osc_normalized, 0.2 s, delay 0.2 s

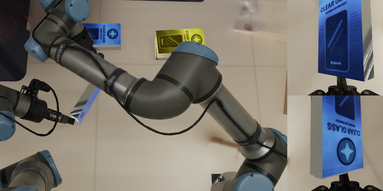R 424 77 70, -56 -47 -68, 34 62 -71, 0. L 244 177 73, -11 -73 -68, -34 -61 71, 0. Camera 1 -1 1236, 28 -6 -96, -1 -100 6

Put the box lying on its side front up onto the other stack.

[0.000, 0.000, 0.000, 0.000, 0.000, 0.000, 0.99, 0.000, 0.000, 0.000, 0.000, 0.000, 0.000, 1.00]
